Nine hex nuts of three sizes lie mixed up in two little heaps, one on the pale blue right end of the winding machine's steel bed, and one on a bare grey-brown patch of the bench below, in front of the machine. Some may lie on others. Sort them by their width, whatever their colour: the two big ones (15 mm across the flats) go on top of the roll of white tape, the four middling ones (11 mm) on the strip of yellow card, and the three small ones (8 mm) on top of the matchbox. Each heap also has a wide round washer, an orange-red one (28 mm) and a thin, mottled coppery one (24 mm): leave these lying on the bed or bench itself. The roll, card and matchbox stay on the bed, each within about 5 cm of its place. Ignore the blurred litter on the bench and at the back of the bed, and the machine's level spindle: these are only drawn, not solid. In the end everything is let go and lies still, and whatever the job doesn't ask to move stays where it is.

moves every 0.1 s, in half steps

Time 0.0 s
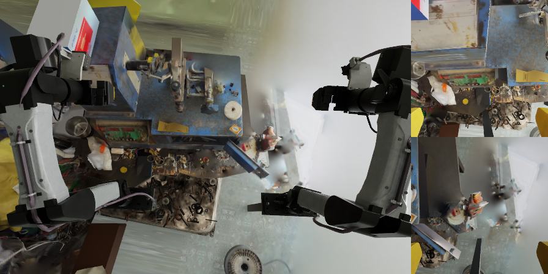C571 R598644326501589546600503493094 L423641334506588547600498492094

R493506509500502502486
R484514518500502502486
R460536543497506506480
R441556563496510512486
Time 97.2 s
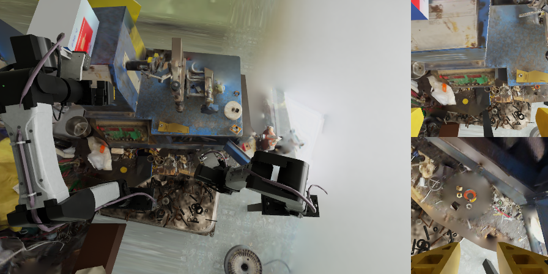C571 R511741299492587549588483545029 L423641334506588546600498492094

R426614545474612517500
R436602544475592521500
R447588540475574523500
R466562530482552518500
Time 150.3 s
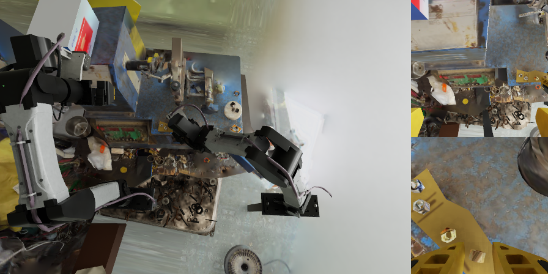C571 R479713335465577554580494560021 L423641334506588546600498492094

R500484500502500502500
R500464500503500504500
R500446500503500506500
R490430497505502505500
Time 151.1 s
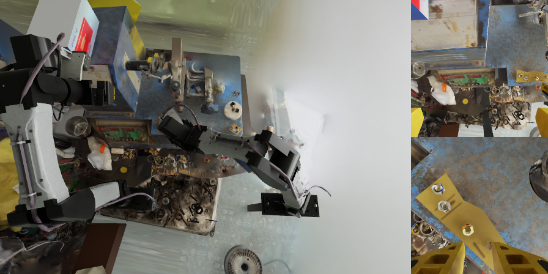C571 R474706330471578556579487560021 L423641334506588546600498492094

R472452466514512502500
R540456475503508504500
R575436481498504514500
R579424480496500518500
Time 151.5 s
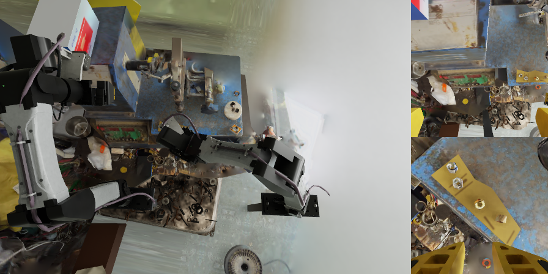C571 R479704323474579556579485559021 L423641334506588546600498492094

R560414490495498522500
R533432494497496520500
R523458491496496514500
R513474492497496508500
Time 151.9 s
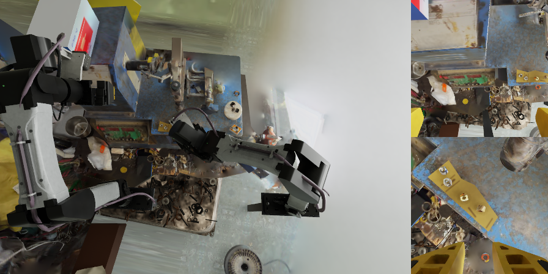C571 R485697322468578554580491560021 L423641334506588546600498492094

R509476493499498508500
R506474497501498508500
R506472497501500506500
R504470499503500508500
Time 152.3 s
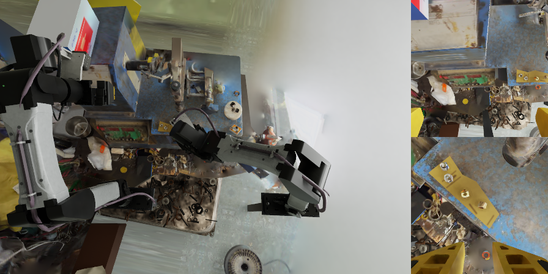C571 R485697322468579553579492561021 L423641334506588546600498492094

R504470501503500508500
R504474501503500506500
R502486502
hold
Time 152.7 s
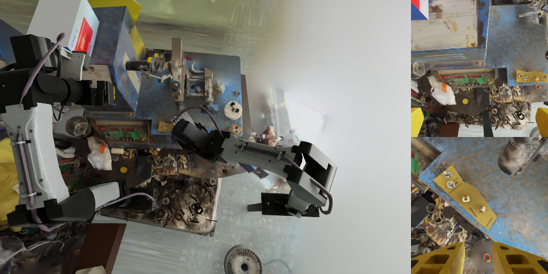C571 R486694322465577554579494560021 L423641334506588546600498492094

hold
hold
hold
hold
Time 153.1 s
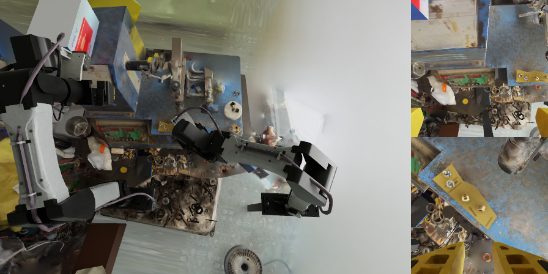C571 R486694322465577554579494560021 L423641334506588546600498492094

hold
hold
hold
hold
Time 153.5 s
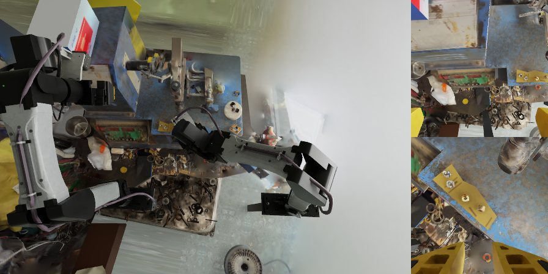C571 R486694322465577554579494560021 L423641334506588546600498492094

hold
hold
hold
hold
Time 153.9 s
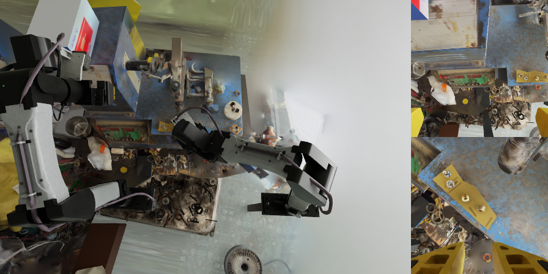C571 R486694322465577554579494560021 L423641334506588546600498492094

done
